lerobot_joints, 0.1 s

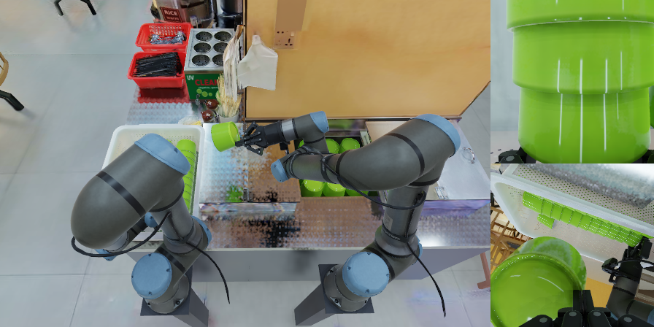R joints -59 -110 -121 12 142 128, 458 60 341, 0 91 -41, -94 -14 -31, 3. L joints -37 -91 -157 -25 95 53, 237 438 65, -7 0 -100, -1 -100 0, 78. Camera -197 44 1188, 56 -1 -83, -1 -100 0
{"right_j1.pos": -58.6, "right_j2.pos": -109.8, "right_j3.pos": -120.9, "right_j4.pos": 12.5, "right_j5.pos": 141.6, "right_j6.pos": 127.9, "right_grip.pos": 4, "left_j1.pos": -37.3, "left_j2.pos": -91.1, "left_j3.pos": -156.7, "left_j4.pos": -24.5, "left_j5.pos": 95.0, "left_j6.pos": 53.3, "left_grip.pos": 89}

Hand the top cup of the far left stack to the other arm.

{"right_j1.pos": -58.6, "right_j2.pos": -109.9, "right_j3.pos": -120.9, "right_j4.pos": 12.5, "right_j5.pos": 141.6, "right_j6.pos": 127.9, "right_grip.pos": 0, "left_j1.pos": -36.2, "left_j2.pos": -90.8, "left_j3.pos": -157.5, "left_j4.pos": -22.9, "left_j5.pos": 92.9, "left_j6.pos": 54.0, "left_grip.pos": 89}
